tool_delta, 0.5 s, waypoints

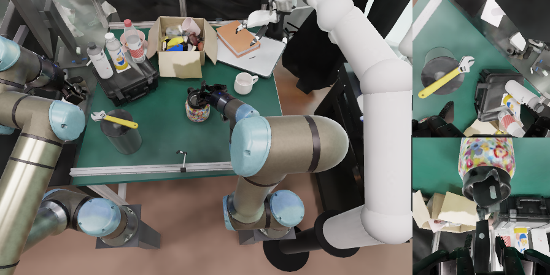R -13 826 653, -50 44 74, -82 3 -57, 33. L -424 632 511, -2 89 46, -63 -37 68, 88. Camera 1054, 0 89 46, 100 0 0

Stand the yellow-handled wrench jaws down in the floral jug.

R441498407500499500554 L500500500
